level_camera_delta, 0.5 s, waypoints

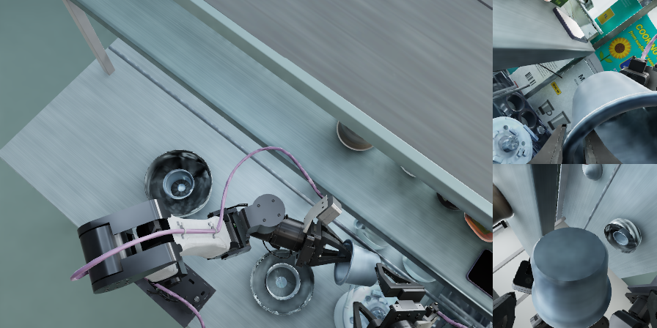R 214 827 39, -27 58 77, -28 72 -63, 90. L 186 870 105, 94 8 -33, -14 -79 -60, 11. Camera 1305, 0 95 31, 100 0 0

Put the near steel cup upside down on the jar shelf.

R497521532500502496500 L500501500500500501489
